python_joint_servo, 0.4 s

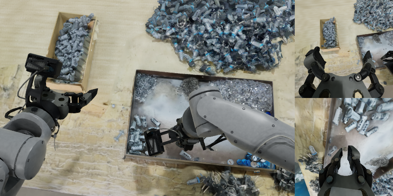R joints 9 -62 -16 -92 -15 -43 60, 394 -51 34, -7 18 -98, 94 34 0, 16. L joints 69 -55 -87 -136 56 22 -79, 460 240 224, 82 -13 -55, -14 -99 3, 121. Camera 194 18 890, 35 4 -94, 12 -99 0
right.servo_j([0.157, -1.087, -0.273, -1.603, -0.255, -0.742, 1.048])
right.gripper.move(0.016)
left.servo_j([1.209, -0.964, -1.512, -2.366, 0.986, 0.390, -1.386])
left.gripper.move(0.121)

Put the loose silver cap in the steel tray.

right.servo_j([0.118, -1.093, -0.279, -1.587, -0.316, -0.741, 1.012])
right.gripper.move(0.028)
